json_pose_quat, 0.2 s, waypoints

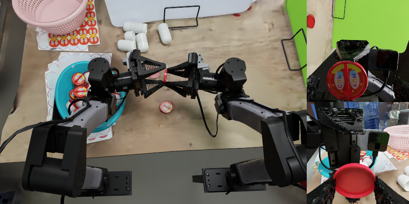R 306 -8 201, 16 99 -3, 98 -17 -13, 48. L 309 14 210, 16 -99 -3, 14 0 99, 93. Camera 14 44 815, 33 0 -94, -3 -100 -1
{"right": {"position": [0.306, -0.008, 0.201], "rotation": [0.484, -0.576, -0.428, -0.501], "gripper": 0.048}, "left": {"position": [0.309, 0.014, 0.210], "rotation": [0.697, 0.709, 0.106, 0.007], "gripper": 0.093}}

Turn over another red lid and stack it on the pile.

{"right": {"position": [0.307, -0.008, 0.203], "rotation": [0.483, -0.572, -0.428, -0.506], "gripper": 0.037}, "left": {"position": [0.308, 0.012, 0.204], "rotation": [0.700, 0.707, 0.102, 0.010], "gripper": 0.094}}
